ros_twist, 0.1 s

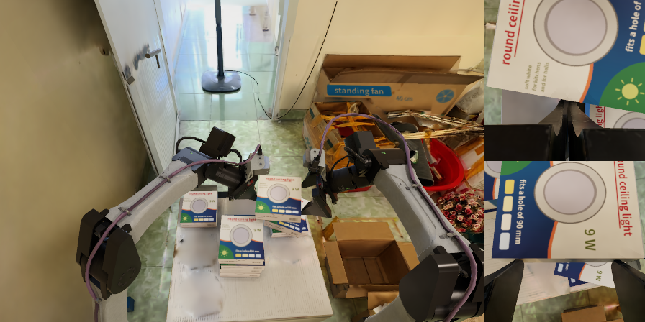R 329 -172 237, 13 81 -57, 99 -17 -2, 86. L 350 -38 213, -2 -83 -55, -100 0 4, 0. Camera -60 16 835, 66 -2 -75, -1 -100 2

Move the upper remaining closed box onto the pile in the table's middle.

right_twist: {linear: {x: -0.059, y: 0.087, z: 0.001}, angular: {x: -0.04, y: -0.03, z: 0.09}}
right_gripper: {position: 0.087}
left_twist: {linear: {x: -0.070, y: 0.101, z: -0.003}, angular: {x: 0.06, y: 0.02, z: 0.20}}
left_gripper: {position: 0.000}
